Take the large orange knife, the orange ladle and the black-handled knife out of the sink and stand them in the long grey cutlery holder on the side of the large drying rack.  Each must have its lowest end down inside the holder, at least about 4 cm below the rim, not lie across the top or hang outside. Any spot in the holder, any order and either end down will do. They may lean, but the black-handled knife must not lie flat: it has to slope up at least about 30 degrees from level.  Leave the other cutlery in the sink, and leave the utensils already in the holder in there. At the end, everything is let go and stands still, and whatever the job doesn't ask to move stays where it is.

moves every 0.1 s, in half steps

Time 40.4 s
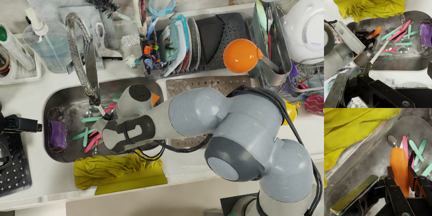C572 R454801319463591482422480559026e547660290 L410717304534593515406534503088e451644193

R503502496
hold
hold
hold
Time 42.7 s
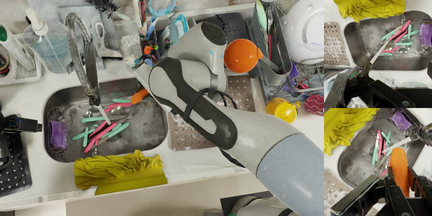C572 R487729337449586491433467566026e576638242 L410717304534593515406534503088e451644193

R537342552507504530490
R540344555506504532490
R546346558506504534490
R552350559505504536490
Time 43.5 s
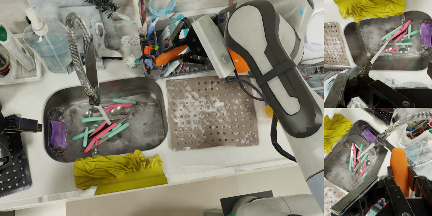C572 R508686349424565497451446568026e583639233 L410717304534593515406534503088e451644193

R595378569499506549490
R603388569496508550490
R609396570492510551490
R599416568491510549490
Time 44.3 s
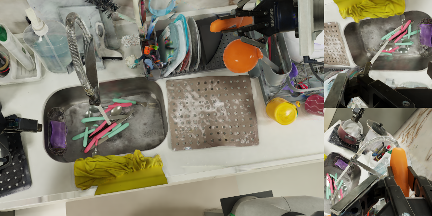C572 R538662356404526500483439577026e589638238 L410717304534593515406534503088e451644193

R574466561483508533490
R580470560481510533490
R584470561477510534490
R575476557478510530490
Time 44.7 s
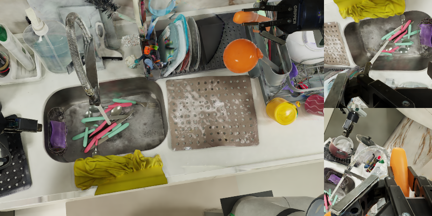C572 R549657358400510501496443582026e590638242 L410717304534593515406534503088e451644193

R580478560474508532490
R584478561472508531490
R574484561474506528490
R579488564474506528490
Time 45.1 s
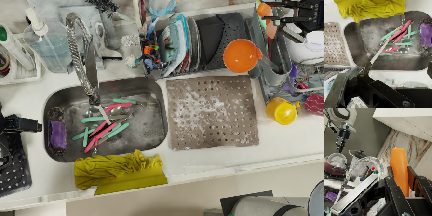C572 R560654360400494503506453588026e592638247 L410717304534593515406534503088e451644193

R585488567470506531490
R571492565475504526490
R579502566472504527490
R583508569470504529490
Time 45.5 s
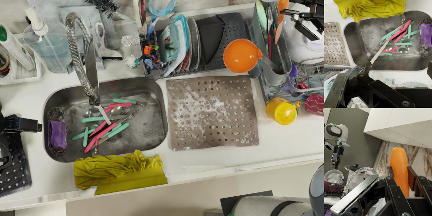C572 R571651362402480506513465593026e593639253 L410717304534593515406534503088e451644193

R567540564473502521490
R550572558482502511490
R529570552487502504490
R513580547494502497490
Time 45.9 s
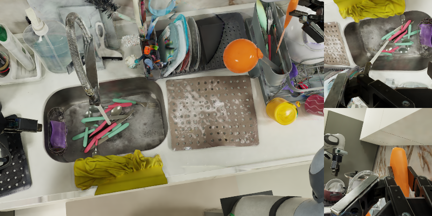C572 R577658365404474508515475596026e595640261 L410717304534593515406534503088e451644193

R505588538498502491490
R504598531500502488490
R505606525501502486490
R506606523501502484490
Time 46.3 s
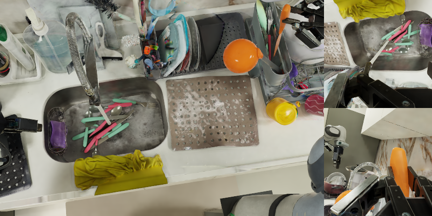C572 R577669366403477507513473595026e595640265 L410717304534593515406534503088e451644193

R504604523501502482490
R498598522502500480490
R494594523500502478490
R491588527500502478490
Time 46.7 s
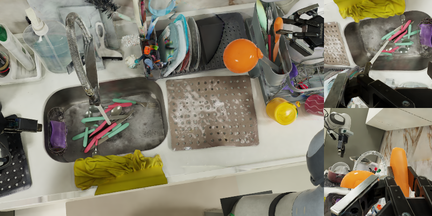C572 R576679365401484505510471595026e595641268 L410717304534593515406534503088e451644193

R489580526500502480490
R489566526499502482490
R491562527499502484490
R493558527501502484490
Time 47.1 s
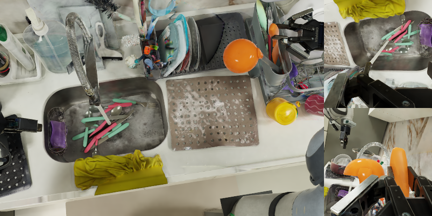C572 R575685365401490505507470595026e595641268 L410717304534593515406534502088e451644193

R493556527501502484490
R493552527501502486490
R492552529498502487490
R492552529498502487490
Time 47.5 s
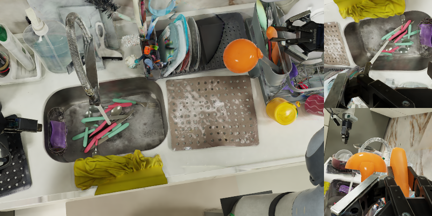C572 R575688365400494504506469595026e595641268 L410717304534593515406534502088e451644193

R493554527499502485490
R493552527501502486490
R495546527500502488490
R495540527500504490490
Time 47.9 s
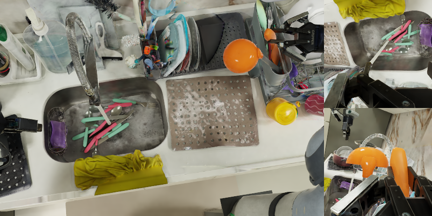C572 R574690365400497504505468595026e595641268 L410717304534593515406534502088e451644193

R497536528500504492490
R497536526500504492490
R495534526499502494490
R495534526499502494490
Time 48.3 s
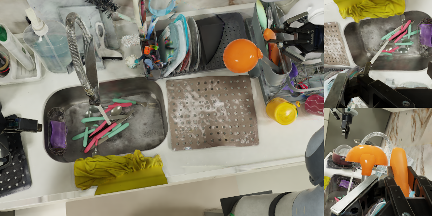C572 R574691366400498505505468595026e595641269 L410717304534593515406534502088e451644193

R496530522499502494490
R499522518
R502510511
R503500505
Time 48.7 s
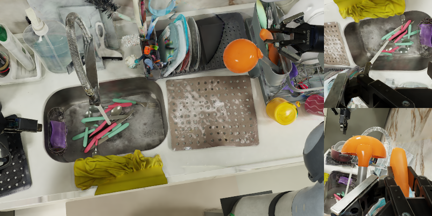C572 R573695368400500506506468595026e595642270 L410717304534593515406534502088e451644193

R504496503
R504496503
R504498503
hold
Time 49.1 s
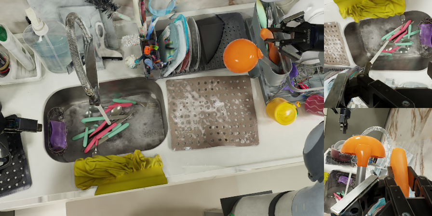C572 R574695368400500506505468595026e595642271 L410717304534593515406534502088e451644193

hold
hold
hold
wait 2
R500498498498500502522
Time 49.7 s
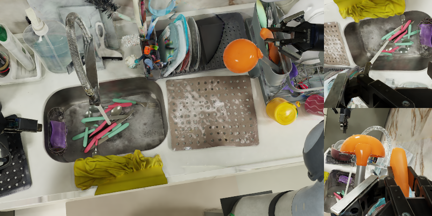C572 R574695369400500506505468595026e595642271 L410717304534593515406534502088e451644193

R500498498498500502522
R500498498498500502522
R500498498498500502515
hold
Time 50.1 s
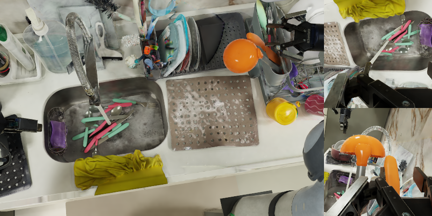C572 R574695369400500506505468595048e595642271 L410717304534593515406534502088e451644193

hold
hold
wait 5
R515494499
R531488498
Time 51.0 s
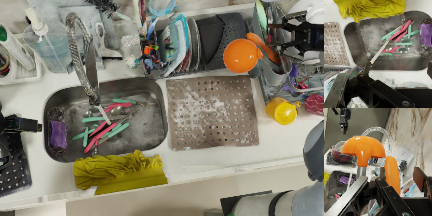C572 R574694368400500505505469595048e595642271 L410717304534593515406534502088e451644193

R541476498
R547468499500500498500
R531456496501498494500
R516450493502496490500
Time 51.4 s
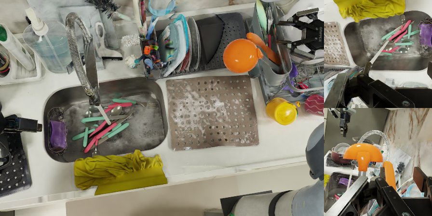C572 R580689368400499506506469595048e596642270 L410717304534593515406534502088e451644193

R489446486503494484500
R468440476504492478500
R444438465506490471500
R422438459507490465500
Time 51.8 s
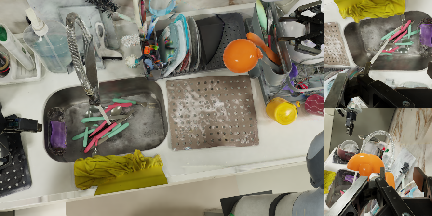C572 R578683366400506502500468595048e595641267 L410717304534593515406534502088e451644193

R403448455510492459500
R389456450510492457500
R372474445513490452500
R361490441514488450500
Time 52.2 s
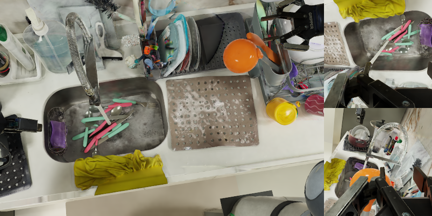C572 R562675359405529494484466593048e591638252 L410717304534593515406534502088e451644193

R347514438516488446485
R341532437517486444485
R341556439519486445486
R344572442519486445500
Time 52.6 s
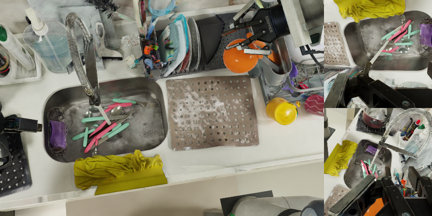C572 R538678352417555488466467588033e587638241 L410717304534593515406534502088e451644193

R353588447520486447500
R361600451522486449500
R370610457521486453500
R378618458520488457500
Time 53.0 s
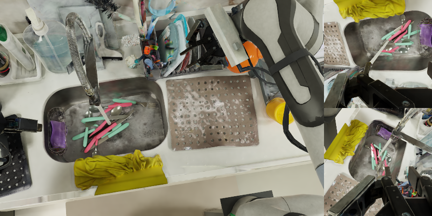C572 R515692345435575487450471582033e583638237 L410717304534593515406534502088e451644193

R387624462520488461500
R395630466519488463500
R402640471518486469500
R407646476515486472500
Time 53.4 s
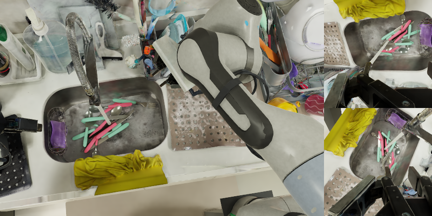C572 R498711339450586489440475576033e579638237 L410717304534593515406534502088e451644193

R412654481515486476500
R418660484512488480500
R422662483511488486500
R424664481510488488500
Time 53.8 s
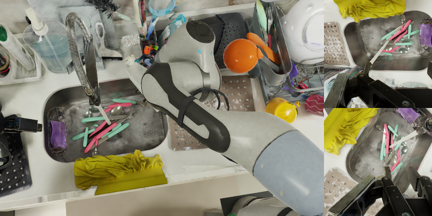C572 R486734336459591491434477571033e575638246 L410717304534593515406534502088e451644193

R430666481510488490500
R433666479512488492500
R435666475513488496500
R436666473513488498500
